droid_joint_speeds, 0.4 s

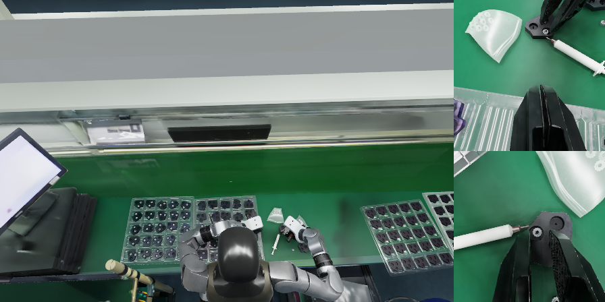R joints 12 -61 -7 -15 26 28 50, 215 -225 18, 40 50 -77, 77 -64 -2, 14. L joints -55 23 -55 -17 -48 57 -4, 214 -118 49, 13 -77 -63, -98 -18 1, 0. Camera -128 38 1177, 56 -1 -83, -3 -100 -1

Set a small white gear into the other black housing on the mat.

[0.17, -0.11, -0.24, 0.01, 0.08, -0.05, 0.14, 0.81, 0.00, 0.00, 0.00, 0.00, 0.00, 0.00, 0.00, 1.00]
